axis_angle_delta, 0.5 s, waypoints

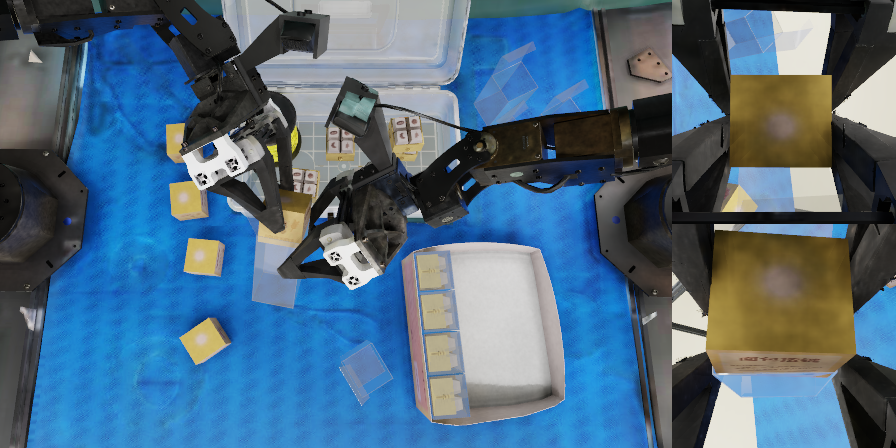R -66 48 201, -32 82 -47, 70 -13 -70, 50. L -26 66 233, -73 -45 -52, -62 11 78, 39. Camera -138 10 678, 20 0 -98, 1 -100 0

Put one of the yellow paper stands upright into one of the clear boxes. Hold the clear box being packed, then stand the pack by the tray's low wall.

right position: 0.0 0.0 0.0; rotation: 0.26 -0.87 0.42 0.2; gripper: 4.0
left position: -0.9 0.2 -0.2; rotation: -0.19 -0.98 -0.08 5.7; gripper: 2.8
